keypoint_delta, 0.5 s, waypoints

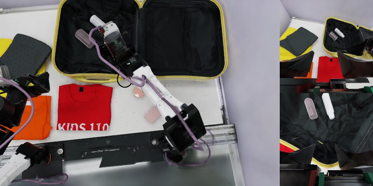R -102 731 320, -36 69 63, 87 1 49, 76. L -386 631 192, -2 28 96, 97 -23 9, 91. Camera 885, 0 98 20, 100 0 0

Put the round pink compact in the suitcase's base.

R530486424506501512522502500 L500500500
